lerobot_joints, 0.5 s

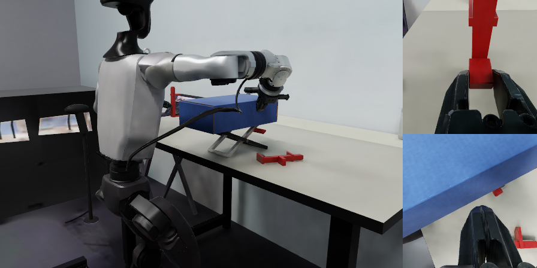R joints -44 -89 32 10 51 22 69, 289 -224 155, 30 63 -72, 90 -44 -1, 0. L joints -10 43 26 3 -32 34 -20, 346 345 92, 94 1 -35, 1 -100 0, 22. Camera -491 -902 317, 62 75 -23, 77 -64 0
{"right_j1.pos": -44.2, "right_j2.pos": -89.2, "right_j3.pos": 32.2, "right_j4.pos": 10.2, "right_j5.pos": 51.2, "right_j6.pos": 22.2, "right_j7.pos": 69.1, "right_grip.pos": 0, "left_j1.pos": -10.4, "left_j2.pos": 43.3, "left_j3.pos": 26.2, "left_j4.pos": 3.3, "left_j5.pos": -31.6, "left_j6.pos": 34.2, "left_j7.pos": -19.8, "left_grip.pos": 27}

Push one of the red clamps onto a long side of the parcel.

{"right_j1.pos": -44.2, "right_j2.pos": -89.2, "right_j3.pos": 32.2, "right_j4.pos": 10.2, "right_j5.pos": 51.2, "right_j6.pos": 22.2, "right_j7.pos": 69.1, "right_grip.pos": 0, "left_j1.pos": -3.9, "left_j2.pos": 47.3, "left_j3.pos": 23.1, "left_j4.pos": -5.6, "left_j5.pos": -35.2, "left_j6.pos": 31.2, "left_j7.pos": -36.9, "left_grip.pos": 0}
